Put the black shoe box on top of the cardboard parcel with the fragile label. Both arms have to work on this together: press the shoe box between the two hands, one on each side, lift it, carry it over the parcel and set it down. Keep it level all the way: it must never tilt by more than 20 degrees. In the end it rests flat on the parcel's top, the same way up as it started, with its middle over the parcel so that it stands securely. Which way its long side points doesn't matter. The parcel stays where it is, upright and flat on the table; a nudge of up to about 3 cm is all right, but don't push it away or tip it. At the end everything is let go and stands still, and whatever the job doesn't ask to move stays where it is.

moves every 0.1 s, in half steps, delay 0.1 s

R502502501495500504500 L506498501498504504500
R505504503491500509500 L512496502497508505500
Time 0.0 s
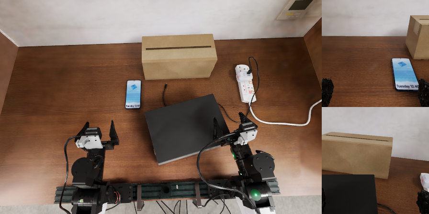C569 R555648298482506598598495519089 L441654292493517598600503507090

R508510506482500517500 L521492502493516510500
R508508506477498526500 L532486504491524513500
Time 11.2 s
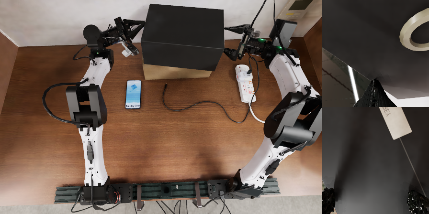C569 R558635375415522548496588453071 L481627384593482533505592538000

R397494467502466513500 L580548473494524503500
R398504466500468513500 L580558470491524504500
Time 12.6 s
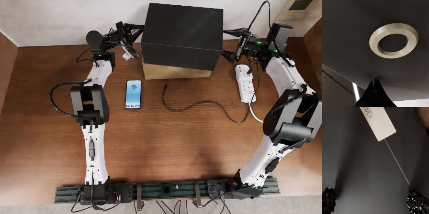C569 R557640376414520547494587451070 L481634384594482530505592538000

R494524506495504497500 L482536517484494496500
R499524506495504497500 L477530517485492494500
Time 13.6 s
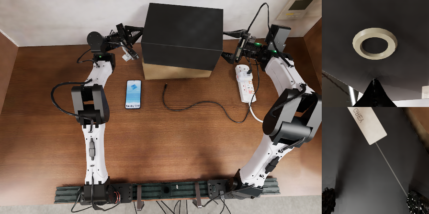C569 R558641376414521547493586449070 L480637385594483530506594535000

R502508505 L487504511496494495500
R500504504 L494498508497494496500
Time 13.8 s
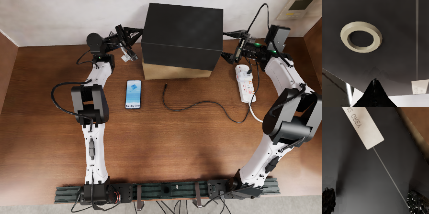C569 R558643376415523548494585448070 L479638386593483532506594533000

L500498504
hold
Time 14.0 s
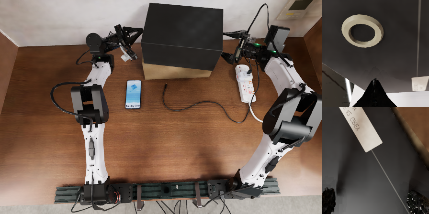C569 R558643376416523548494585448070 L478638386593482533506594532000

R497496501
R496494498
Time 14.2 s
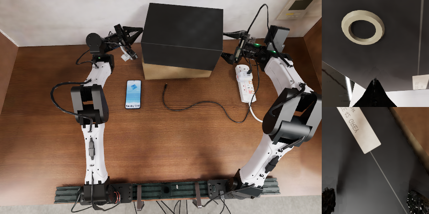C569 R558643377416523549494585448070 L478638387592482534507594532000

R496496498 L503504499
R496498498 L501502498
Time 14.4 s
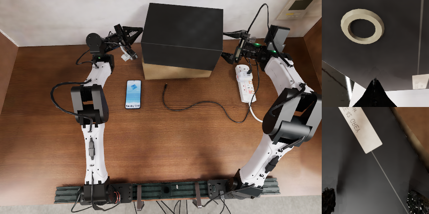C569 R558643377416523549494586449070 L478638387592482535507595532000

R496498498 L504500497
R496498498
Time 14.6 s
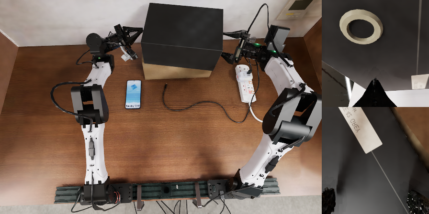C569 R558643377416523549494586449070 L478638387592482535507595532000

R498498499 L501496498
L501494498
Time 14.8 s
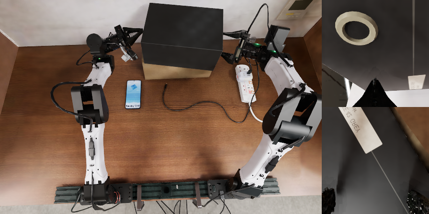C569 R558643377416523549494586449070 L478639387592482535507595531000

L501492498
R518478492 L480490499502502501521
R538458484 L459490501502502501521
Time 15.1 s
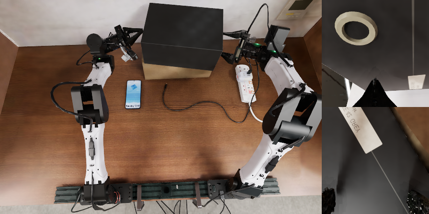C569 R558643376416524548494584446070 L478639387592482535506595531005

R546438470506500501513 L449480493502502501540
R550422454513500500513 L444478486500502500540
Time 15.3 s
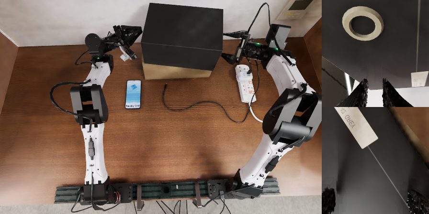C569 R559642375415525547494583444073 L476637387592482535506594533024

R541418445512500499508 L453486482495504502533
R526408439517498498507 L469482477493506501537
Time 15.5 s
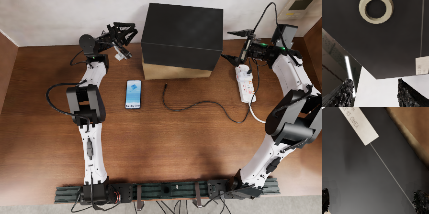C569 R563641373416526547493581442082 L471636386591481536506594534054

R513412441519496499506 L482478474495506502527
R509428446514496499500 L487466473497506501514
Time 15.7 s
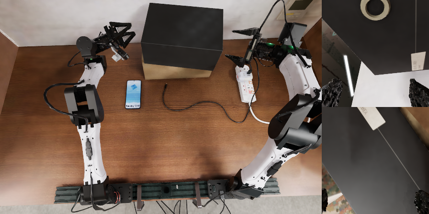C569 R565633368416525548494584445088 L468638385591482536507595531084

R509448450509498500500 L488452471
R511462458509500500500 L487446473
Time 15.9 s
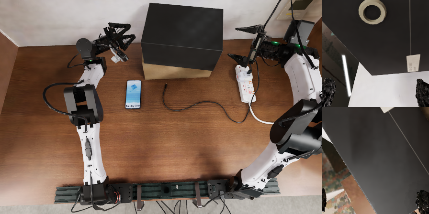C569 R565629365415525547495584446088 L468638384592481536508595530085

R509470466506500501500 L489450478
R508472468 L490456481
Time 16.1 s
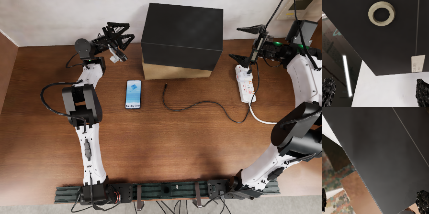C569 R565628364416525548495585447088 L467635383592481535508595530085

R505472469 L493462480
R506470467 L493462480
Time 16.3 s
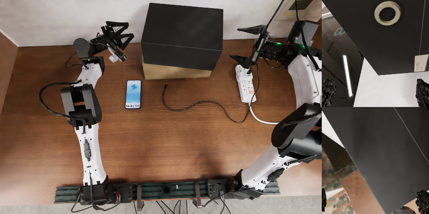C569 R565628363415525547495585447088 L467635383592481535508595530085

R507466465 L493460480504502505500
R507466465 L493458480505502503500
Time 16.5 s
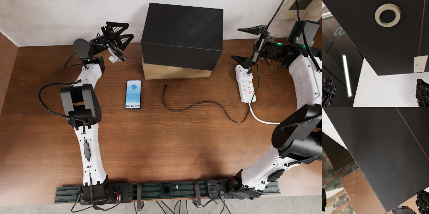C569 R565627362415525547495585447088 L467635383592482535508595529085

R507472470 L493458480507502504500
R507478474 L493462483507502504500
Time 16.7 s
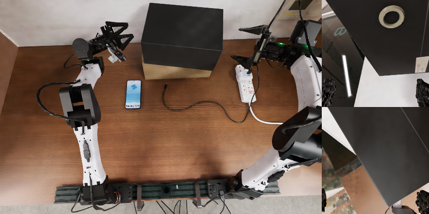C569 R565625361415525547495585447088 L467634382592482535508595529085

R508482477 L494466486505502503500
R507484479 L493468487505502503500
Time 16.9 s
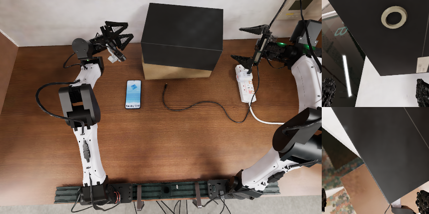C569 R565625360415525547495585448088 L467634382592482535508595529085

R507484479 L493468487505502503500
R507484479 L493466487505502503500
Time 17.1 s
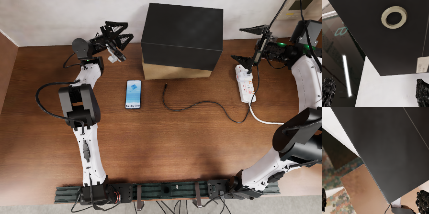C569 R565625360415525547495585447088 L467633382592482535508595529085

R506482485 L495470488505502503500
R503488490 L498480492
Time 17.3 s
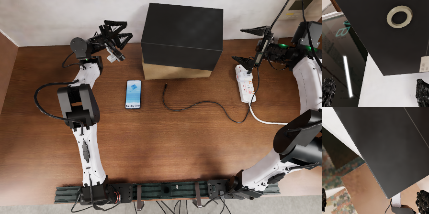C569 R566624359415524548494585448088 L466631381592482535507595531085

R500496496 L500494496
L500504500
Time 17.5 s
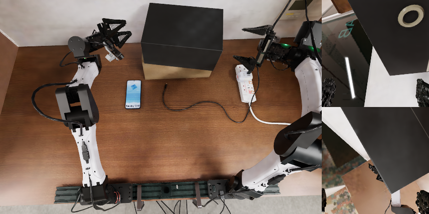C569 R566622358415523548494586449088 L466629380592482534507594532085

L500506500
L499506502
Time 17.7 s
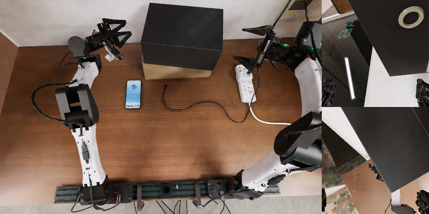C569 R566622358415523548494586449088 L466629380592482534507595532085

L499504502
L499504502
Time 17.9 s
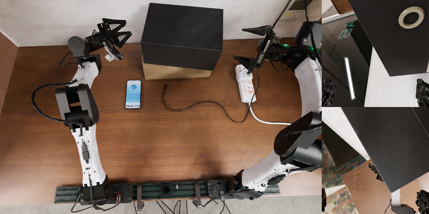C569 R566622358415523548494586449088 L466629380592482534507595532085

L499504502
L499504502
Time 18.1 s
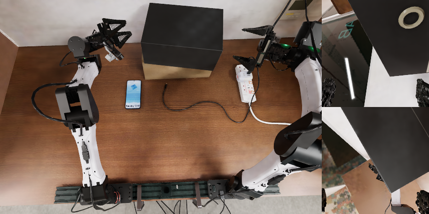C569 R566622358415523548494586449088 L466629380592482534507595532085

L499504502
L499504502
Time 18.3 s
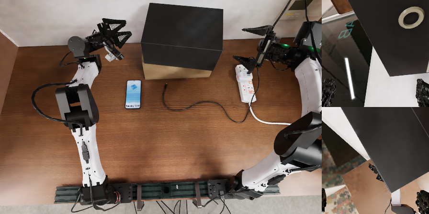C569 R566622358415523548494586449088 L466629380592482534507595532085

L499504502
L499504502
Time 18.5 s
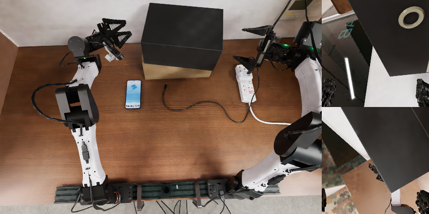C569 R566622358415523548494586449088 L466629380592482534507595532085

L501504503
L501504503
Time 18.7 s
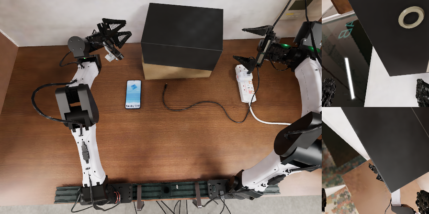C569 R566622358415523548494586449088 L466629380592482534507595532085

L501504503
L501504503
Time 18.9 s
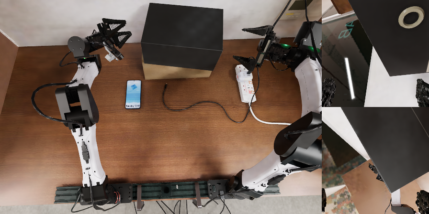C569 R566622358415523548494586449088 L466629380592482534507595532085

L501504503
L501504503
done
